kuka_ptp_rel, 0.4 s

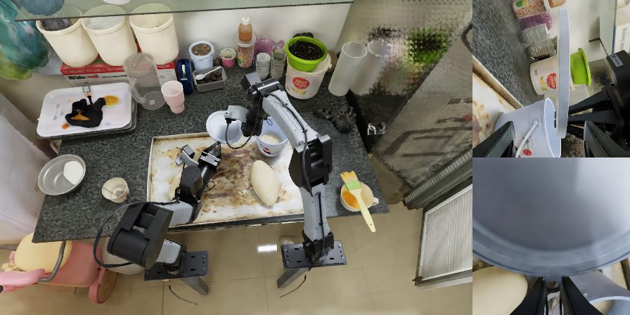R joints 21 121 121 -79 -11 -53, 405 -37 161, 10 26 -96, 97 -25 3, 12. L joints -24 79 15 61 0 -74, 342 75 166, 91 -41 -5, -6 -26 96, 48. Camera -177 33 964, 51 -3 -86, -7 -100 -1

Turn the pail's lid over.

R: GRIP(0.0)
L: PTP_REL {A1 -0.05, A2 2.92, A3 2.29, A4 0.65, A5 -0.05, A6 0.22}
L: GRIP(49.7)
